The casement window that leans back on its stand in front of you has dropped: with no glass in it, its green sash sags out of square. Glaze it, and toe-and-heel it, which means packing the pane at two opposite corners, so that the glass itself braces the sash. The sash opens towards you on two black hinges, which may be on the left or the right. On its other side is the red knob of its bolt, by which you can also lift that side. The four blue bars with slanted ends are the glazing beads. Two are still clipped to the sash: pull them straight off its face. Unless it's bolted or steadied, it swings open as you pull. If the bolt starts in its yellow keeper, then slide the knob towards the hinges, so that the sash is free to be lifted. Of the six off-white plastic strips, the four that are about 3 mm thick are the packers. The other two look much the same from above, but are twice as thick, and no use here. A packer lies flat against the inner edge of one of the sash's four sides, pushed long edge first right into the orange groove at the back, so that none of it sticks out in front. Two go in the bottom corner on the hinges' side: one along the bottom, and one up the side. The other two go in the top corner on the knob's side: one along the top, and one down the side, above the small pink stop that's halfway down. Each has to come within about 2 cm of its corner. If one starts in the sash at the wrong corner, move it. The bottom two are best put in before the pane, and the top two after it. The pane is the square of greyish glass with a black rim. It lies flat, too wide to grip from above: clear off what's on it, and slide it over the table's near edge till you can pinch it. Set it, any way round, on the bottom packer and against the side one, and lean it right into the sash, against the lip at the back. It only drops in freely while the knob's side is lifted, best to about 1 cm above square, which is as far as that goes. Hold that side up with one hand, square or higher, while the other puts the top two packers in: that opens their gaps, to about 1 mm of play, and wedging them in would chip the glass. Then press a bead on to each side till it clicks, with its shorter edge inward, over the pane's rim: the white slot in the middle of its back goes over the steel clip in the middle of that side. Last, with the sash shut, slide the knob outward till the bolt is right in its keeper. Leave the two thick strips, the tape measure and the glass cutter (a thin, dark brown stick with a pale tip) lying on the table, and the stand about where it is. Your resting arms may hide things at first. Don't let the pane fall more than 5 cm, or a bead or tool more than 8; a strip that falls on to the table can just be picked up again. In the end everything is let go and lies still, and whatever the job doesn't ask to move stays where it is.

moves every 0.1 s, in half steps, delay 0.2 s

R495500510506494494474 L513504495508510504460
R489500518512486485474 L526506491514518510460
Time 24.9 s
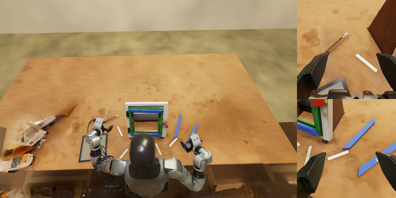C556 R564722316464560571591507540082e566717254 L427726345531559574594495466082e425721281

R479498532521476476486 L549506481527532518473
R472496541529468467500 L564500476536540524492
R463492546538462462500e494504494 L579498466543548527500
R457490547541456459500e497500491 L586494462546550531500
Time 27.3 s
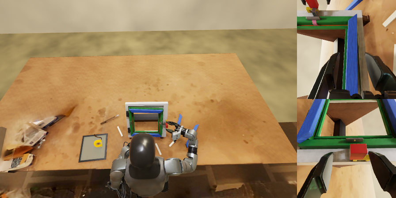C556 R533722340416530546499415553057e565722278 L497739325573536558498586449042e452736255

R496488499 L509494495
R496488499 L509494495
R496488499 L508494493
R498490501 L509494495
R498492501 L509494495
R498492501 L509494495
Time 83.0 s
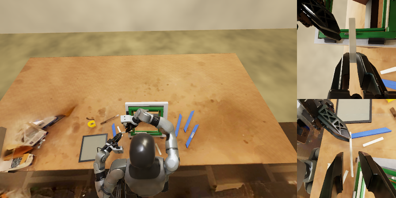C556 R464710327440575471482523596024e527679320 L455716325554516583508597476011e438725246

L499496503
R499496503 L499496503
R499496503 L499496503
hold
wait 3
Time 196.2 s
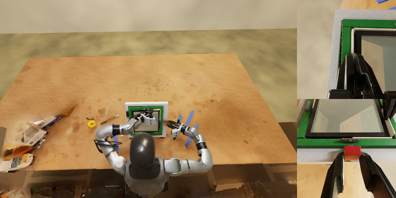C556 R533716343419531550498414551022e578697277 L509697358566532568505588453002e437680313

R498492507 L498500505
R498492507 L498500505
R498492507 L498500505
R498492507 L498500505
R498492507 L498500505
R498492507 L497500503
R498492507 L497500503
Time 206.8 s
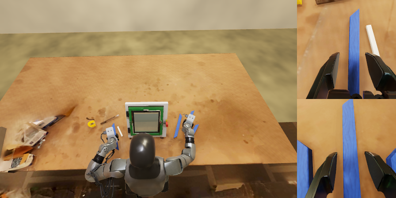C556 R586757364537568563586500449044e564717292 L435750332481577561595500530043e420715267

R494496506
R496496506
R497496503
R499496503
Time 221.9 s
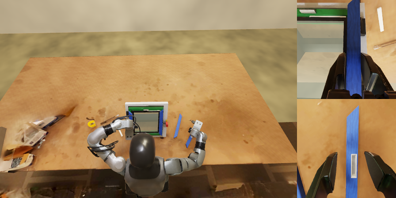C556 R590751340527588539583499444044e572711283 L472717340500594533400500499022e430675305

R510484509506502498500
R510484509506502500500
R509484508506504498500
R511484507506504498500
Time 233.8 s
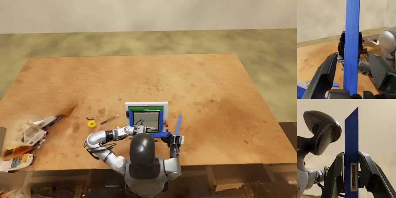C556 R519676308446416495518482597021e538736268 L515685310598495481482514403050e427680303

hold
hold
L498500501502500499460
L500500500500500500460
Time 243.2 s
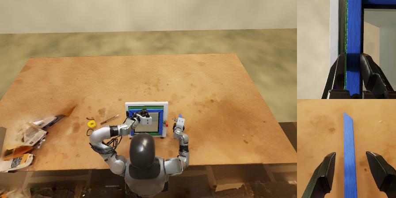C556 R563750354526568569594500465049e557728283 L497697357550544574501586448022e437665305

L484512516499492504490
L484512516499492504490
L484514516499492504490
L484514516499492504490
L484512516499492504490
L484512516499492504490
L484514516499492504490
L484514516499492504490
R500512500500500500495 L492504509503496501524
R499524503500500500495 L502496499504500501524
R499536503 L502486487504500501518
R497538503 L502480474
R497532503 L499474466
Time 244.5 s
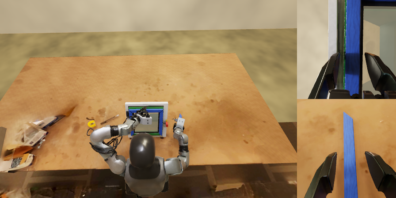C556 R563753355526567569593500464045e557728283 L497697357549545575500586449044e437664304

R498524501 L497476467
R497516499 L497484480
R497510497 L496492493
R497506497 L494496502
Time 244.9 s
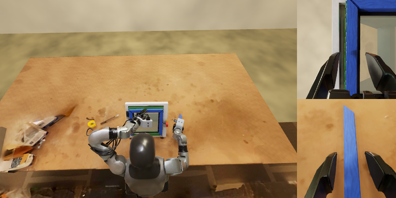C556 R564756356527567569593500464045e557728282 L498694352550544575500586449044e437662302

R497506497 L495494504
R497506497 L497494503
R497506497 L497494503
R497506497 L498494505
R496504495 L498494505
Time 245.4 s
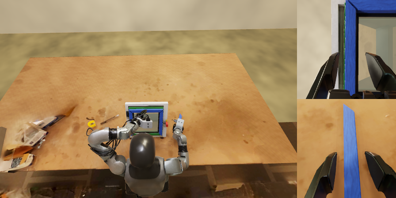C556 R564757356527567569593500464045e556728282 L498694351549544575500586449044e436662302

R497504497 L496492506
L496492506
L498492505
L498492505
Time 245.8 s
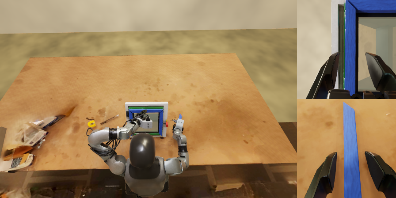C556 R563757355526567569593500464045e556728282 L498694351549545575500586449044e436662302

L496492506
R497500499501498502460 L496492506
R499500498501498502460 L498492505
R499500498500500500470 L498492505
R502500499500500500479 L498492505
R502500499500500500479 L496492506
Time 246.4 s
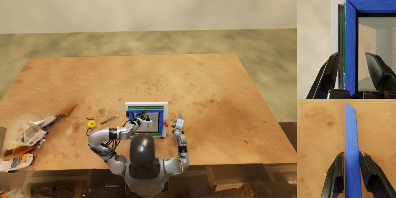C556 R563757355525567570594501465022e556728282 L498694351549545575500586449044e436662302

R502500499500500500479 L496494506
R504480499 L496494506
R502460499 L498494505
R503442497505498496490 L498494505
R502434495511494496490 L498494505
R499430485527482487490 L496494506
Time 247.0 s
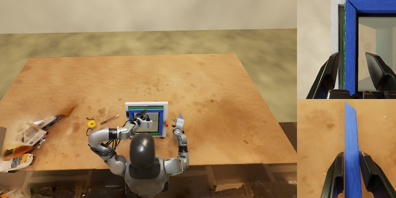C556 R563754355526567569594499465022e557728281 L498694351549544575500586449044e436662302

R494426477540472480490 L496494506
R485408469552464474490 L498494505
R474392469560460471490 L498494505
R464384464561456469490 L498494505
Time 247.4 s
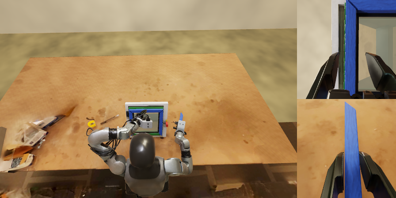C556 R563743349521552583597495478022e561725270 L498694351549544575500586449044e436662302

R459380459560454467490 L497494503
R449382456557452462490 L497494503
R443388452552454461490 L497494503
R427404449548450456490 L497496503
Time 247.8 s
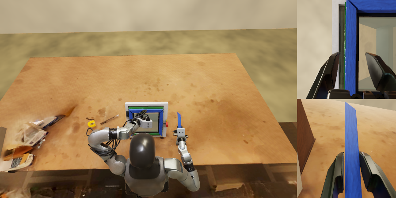C556 R558729342505525597599484499022e564719253 L497694351549544575500586449044e436662302

R412420448544448455490 L497496503
R395454452534446452490 L497496503
R379482457526444451490 L497496503
R373518467519444449490 L497496503
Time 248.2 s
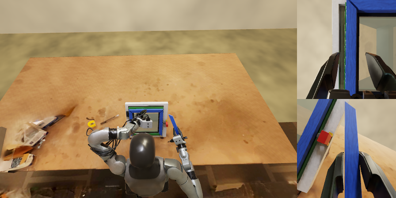C556 R545715333479501598588458519022e563712242 L497694351549544575500586449044e436662302

R371542474512444447490 L499496503
R374566478507448445490 L499496503
R378580478502450444490e502540550 L499496503
R390592481500456443490e491548554 L501496502
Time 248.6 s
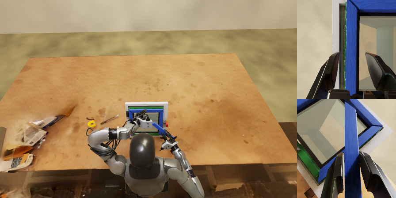C556 R520718328443503582555427541022e564714247 L497694351549544575500586449044e436662302

R394596481500458443490 L501496502
R412590484497466448490 L499496503
R427578485497472454490 L499496503
R460558501495484474490
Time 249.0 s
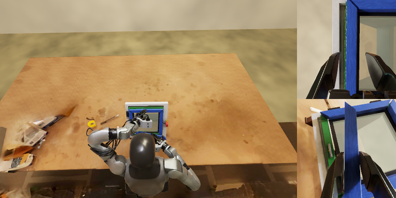C556 R501732326427523564515414548022e564721258 L497693351549544575500586449044e436662302

R483542518496494489490 L501496502
R497526516 L501496502
R497510503
hold
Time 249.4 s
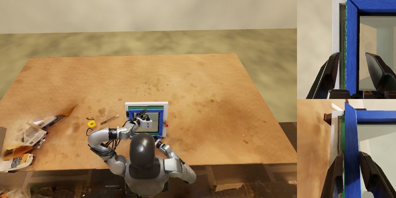C556 R497739327426532559501413549022e562725264 L497693351549544575500586449044e436662302

hold
hold
hold
hold
hold
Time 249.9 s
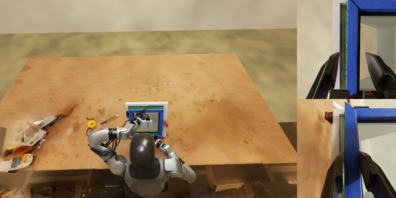C556 R497740328426533559501413550022e561726265 L497693351549544575500586450044e436662302

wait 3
R499506509
R497512516
R500512517
R501506515
R505506513499500498490
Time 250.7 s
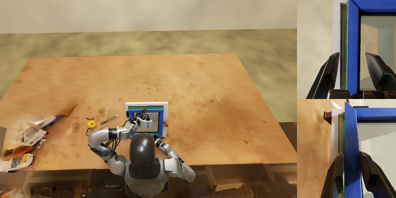C556 R496741329426532559501413549022e561726266 L497693351549544576500586450044e436662302

R508510516499502496490
R513514521498506494490
R517516524498508494490
R515512520498508494490
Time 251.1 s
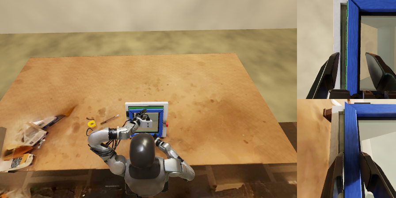C556 R496742331426533558501413550022e561726268 L497693351549544576500586450044e436662302

R517512518498508494490
R515510514499506496490
R515510512499506496490
R515510512499506496490
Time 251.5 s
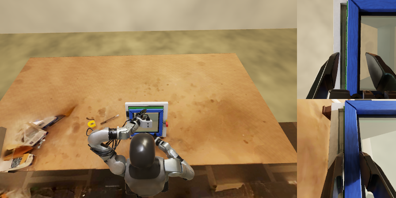C556 R496742332426533559500413550022e560727269 L497693351549544576500586450044e436662302

R515508512498508494490
R515508512498508494490
R515510512498508494490
R515508512499506496490
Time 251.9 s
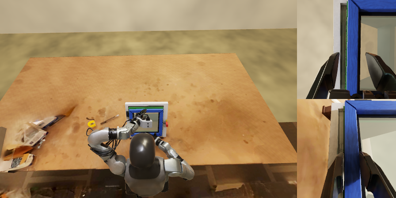C556 R496742332426533559501413550022e560727269 L497693351549544576500586450044e436662302

R515508512499506496490
R515510512499506496490
R515510512499506496490
R515510512499506496490
R515510512498506494490
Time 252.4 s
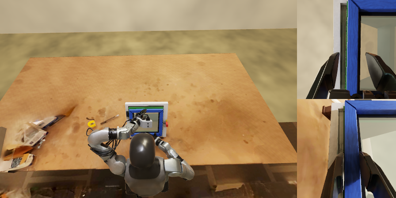C556 R496742332426533559501413550022e560727269 L497693351549544576500586450044e436662302

R515510512498506494490
R506504506499504496529
R500496500500500500529
R499488479500500500523
R502476461502500499505
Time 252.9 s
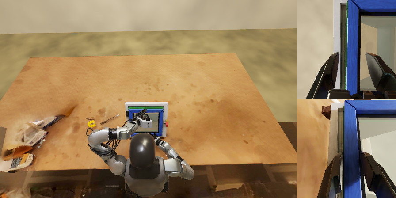C556 R496742332426533559501413550036e560727268 L497693351549544576500586450044e436662302

R520458459503496501500
R538442470505490502500
R561428492504488505500
R571418510504486507500
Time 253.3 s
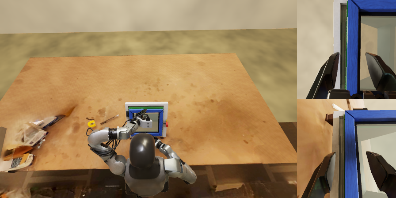C556 R499737325425533557500414550049e565722264 L497693351549544576500586450044e436662302

R589410526504490507500
R603408536504492507500
R612414544504500505500
R615422545503504503500
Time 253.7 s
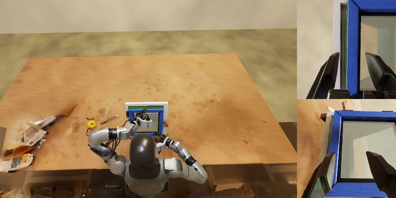C556 R513724327420532550497413550049e574709264 L497693351549544576500586450044e436662302

R598444540503508501500e509474508
R583460537503510501500e505488509
R552484539503504503500
R530502545502496506500
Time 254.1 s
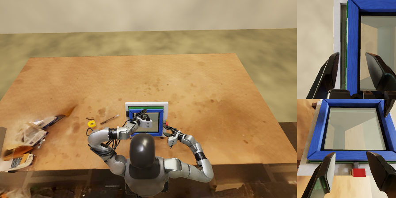C556 R528716332420531551499414551049e577702266 L497693351549544576500586450044e436662302

R516516547500490506500
R514526546496490508500
R514522529497496503500
R515514512
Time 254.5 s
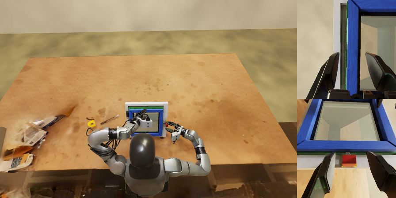C556 R531716340415526547499412548049e576705274 L497693351549544576500587450044e436662302

R512502504
R511494509
R511494509
R511492509
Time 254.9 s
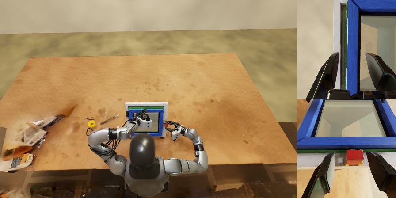C556 R532719341415527545500414550049e575706277 L497693351549544576500587450044e436662302

R511492509
R511492509
R511492509
R511492509
R511492509
R509492508
R509492508
R509492508 L496502501500502500464
R507492508 L493502504500502500464
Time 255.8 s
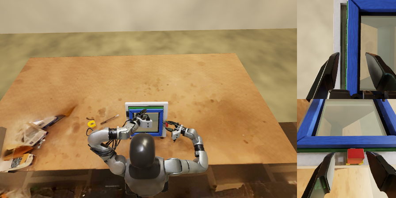C556 R532719341415527545500414551049e575706277 L497693351549544576500587450044e436662302

R507490508 L491504505498502501478
R506492506 L491508503
R506492506 L492510509
R508492506 L496514514
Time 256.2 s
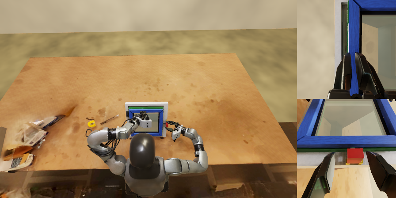C556 R532719341415527545500414550049e575706277 L496693352550543575500587450007e435663301

R509492508 L496514514
R509492508 L495512510498498501500
R509492508 L492510507
R506492506 L492512507499496503500
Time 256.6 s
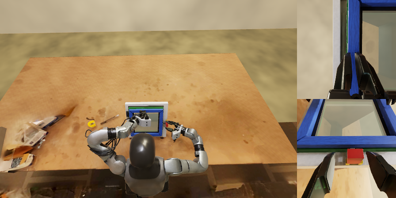C556 R532719341415527545500414550049e575706277 L496694354549544575500586450007e435664302

R507492508 L491516510497496503500
R507492508 L486518513495492504500
R509492508 L485516512494494502500
R509494508 L488514508496494501500
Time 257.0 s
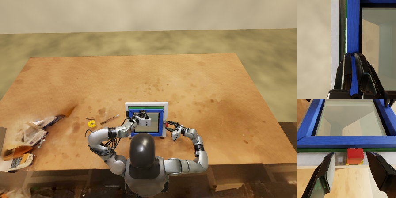C556 R532719341415527545500414550049e575706277 L495695355548544575500586449007e435664302

R509494508 L488514508496496501500
R508492506 L488514508497494503500
R506492506 L488512508497494503500
R506492506 L488514508497494503500
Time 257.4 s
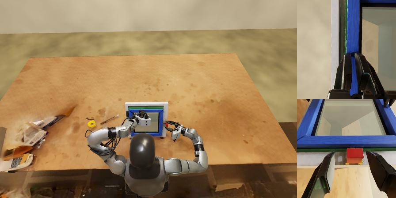C556 R532719341415527545500414550049e575706277 L495695355549545575500586449007e435664302

R506492506 L488514508497494503500
R508492506 L488512508497494503500
R509492508 L488514508497494503500
R509492508 L488514508496494501500
R509492508 L488514508496494501500
R506492506 L488512508496494501500
R506492506 L488514508496494501500
R506492506 L488514508496494501500
R509492508 L488514508496494501500
R509492508 L488514508496494501500
R506494506 L488514508496494501500
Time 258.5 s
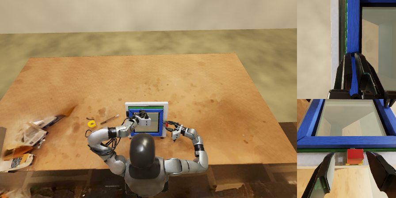C556 R532719341415527545500413550049e575706277 L495695355548545575500586449007e435664302

R506494506 L488514508496494501500
R506494504 L488514508496494501500
R506494506500502500460 L496504501500498500500
R509492508500500500460 L504496494502502499500
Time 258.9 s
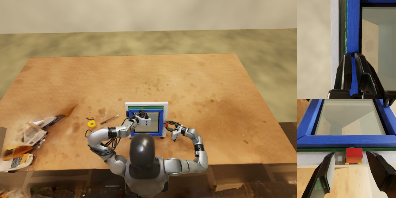C556 R532719341415527546500413550049e575706277 L495695355548545575500586449007e435664302

R509492508500500500465 L504484475
R508496504500502500479 L505476458
R506496504500502500479 L474486454
R506496504500502500479 L438502462
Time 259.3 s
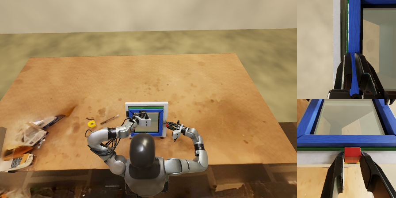C556 R533718342415527545499413550022e575706278 L496692352549543576500587451007e433664299

R511496507 L417512467
R517494507 L421516468499506504500
R522494507 L424516469498506505500
R523494507 L428516470498506507500
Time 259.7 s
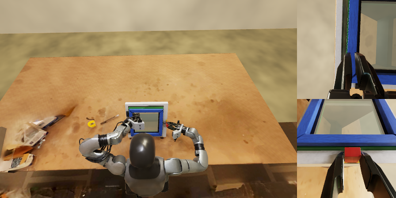C556 R533718342415527545499414550022e575706278 L484691347548542577503587450007e425668290

R523494507 L442518473498506507500
R524494509 L454516478498506505500
R517496507 L478516484496506506500
R515496506 L493512492497506503500
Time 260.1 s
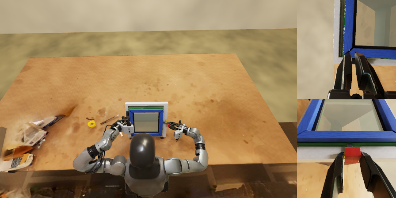C556 R535718342414527544499414550022e575706279 L470691343548542577503587451007e418680276

R515496506 L503512497497504503500
R515496506502506499490 L501512497
R515496506502506499490 L501512497
R515496506502506499490 L501512497
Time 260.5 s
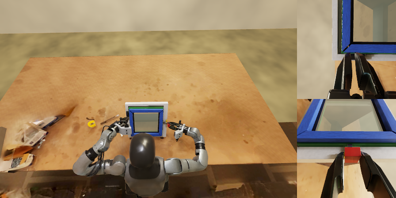C556 R535718341414526543499413550022e575706280 L468692342549542576500588452007e417683273

R515496507500506500490 L501512497
R515496507499506498490 L501512497
R515496507499506498490 L501508497
R515496507500506500490 L502506499
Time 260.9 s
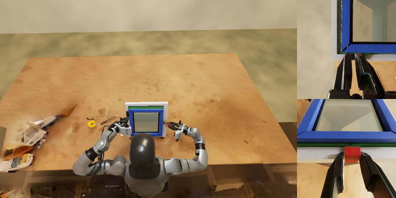C556 R535718341414526543499413550022e575706279 L468692342549542576500587451007e417683273

R515496507499506498490
R515496507499506498490
R515496507500506500490
R515496507500506500490
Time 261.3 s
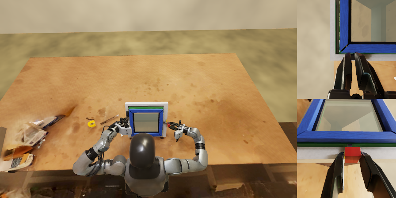C556 R535718341414526543499413550022e575706279 L468693341549543576500587450007e417683273

R515496507499506498490
R508498506499508498524 L500500500498500501539
R503498503499508498524 L500500500498500501539
R506490487501506497519 L499500498497500499525
R510478473 L500498500499500498506
R521468463
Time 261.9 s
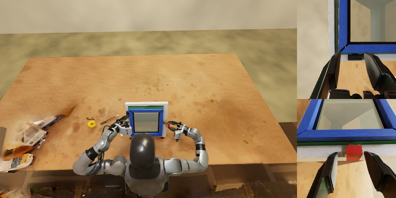C556 R536719341415527546500414551043e576705277 L468693341549544575499586450041e417682273

R526454459
R532454464507500502500
R533458472507500502500
R523470486507500502500
